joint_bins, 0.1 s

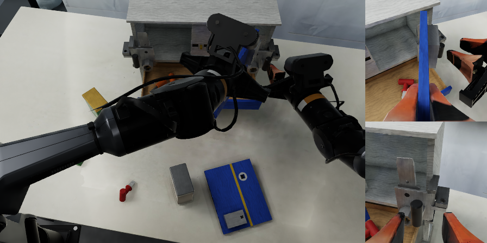R joints 7 93 -44 -17 -25 14, 441 -170 212, 89 32 -31, 33 -94 -2, 39. L joints -62 98 -90 43 48 -56, 356 -57 291, 75 -33 -57, -39 -92 1, 8. Camera 6 -3 704, 47 6 -88, 14 -99 1

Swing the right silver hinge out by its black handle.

128 128 128 131 128 126 102 128 128 128 128 128 128 0
